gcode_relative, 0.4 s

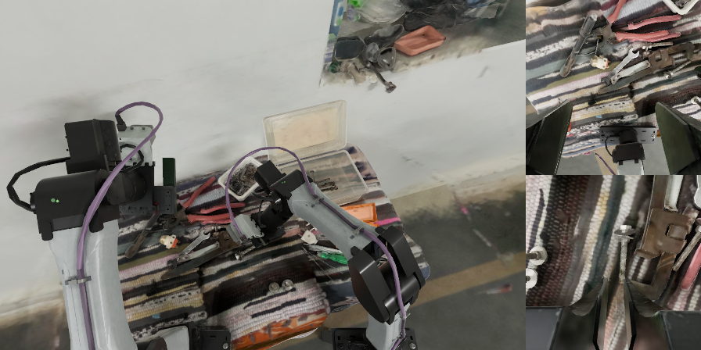R 245 62 79, -40 56 -72, 82 57 -2, 17. L 275 273 308, 48 1 -87, -2 -100 -2, 87. Camera 50 38 875, 44 1 -90, 0 -100 -1

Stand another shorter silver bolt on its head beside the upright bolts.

T1 G91 G1 X0.5 Y0.2 Z-13.2 A2.0 B1.4 C-1.2 S16.1
